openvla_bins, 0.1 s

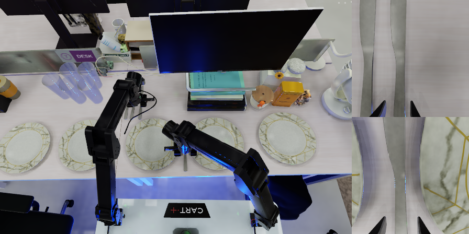R 43 163 907, 6 45 89, 100 -3 -5, 27. L -183 -62 1023, 3 20 98, 100 -2 -3, 24. Camera 927, -4 -43 -90

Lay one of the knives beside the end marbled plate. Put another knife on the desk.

128 130 132 128 128 128 77 128 129 133 128 128 128 73
